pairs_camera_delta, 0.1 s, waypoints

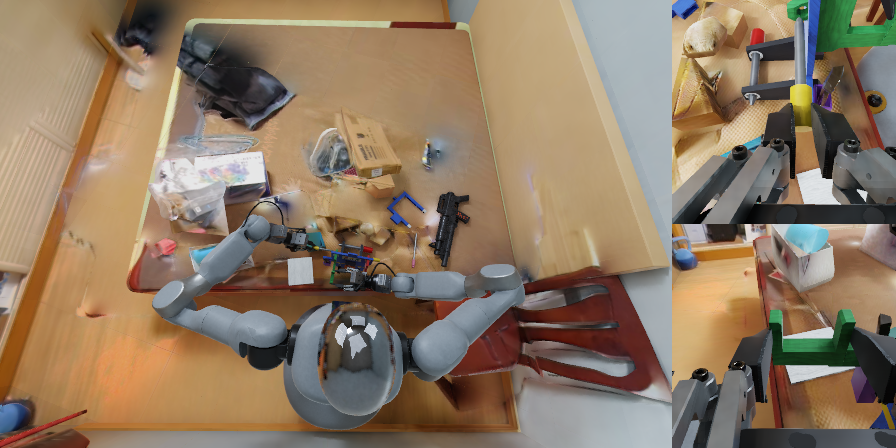R -9 230 1221, -94 -5 35, 17 -93 33, 54. L -96 103 1247, 70 31 65, -17 95 -27, 15. Camera 1454, 1 -32 -95

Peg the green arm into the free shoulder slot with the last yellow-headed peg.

R: position x=+0 y=+0 z=+0 rotation rx=+0.3 ry=+0.0 rz=+0.2 grip=-41 | L: position x=-1 y=+2 z=+2 rotation rx=+0.7 ry=-0.4 rz=+0.5 grip=-15
